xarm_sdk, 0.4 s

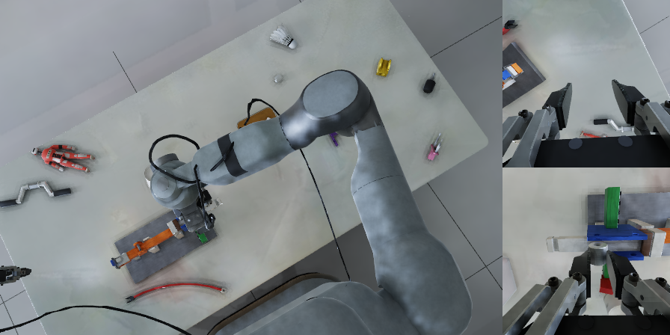R 376 32 156, 0 0 -100, -2 100 0, 20. L 442 476 189, 1 -24 -97, 46 86 -21, 44. Camera 143 0 1365, 21 -12 -97, -48 -88 0
right.set_servo_cartesian([375.9, 31.6, 155.9, 179.9, 0.1, -178.7])
right.set_gripper_position(166)
left.set_servo_cartesian([442.5, 476.0, 189.3, -167.6, 6.9, 153.2])
left.set_gripper_position(375)

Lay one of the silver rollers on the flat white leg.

right.set_servo_cartesian([377.5, 32.9, 154.6, 179.9, -0.2, -178.2])
right.set_gripper_position(0)
left.set_servo_cartesian([442.4, 476.0, 189.1, -167.5, 6.9, 153.2])
left.set_gripper_position(378)
